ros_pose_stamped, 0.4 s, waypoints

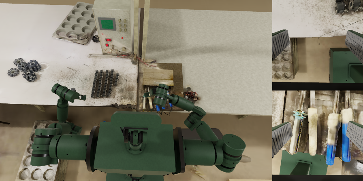R 453 -117 91, 33 7 -94, 17 -99 -1, 85. L 396 435 104, 29 0 -96, -2 -100 -1, 85. Camera -131 0 1200, 49 1 -87, 4 -100 1
right_pose: {position: {x: 0.4534, y: -0.1173, z: 0.0910}, orientation: {x: -0.982, y: -0.081, z: -0.169, w: 0.020}}
right_gripper: {position: 0.0852}
left_pose: {position: {x: 0.3964, y: 0.4351, z: 0.1037}, orientation: {x: -0.989, y: 0.011, z: -0.149, w: 0.002}}
left_gripper: {position: 0.0852}

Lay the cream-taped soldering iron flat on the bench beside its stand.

right_pose: {position: {x: 0.4614, y: -0.1009, z: 0.0871}, orientation: {x: -0.982, y: -0.073, z: -0.173, w: 0.014}}
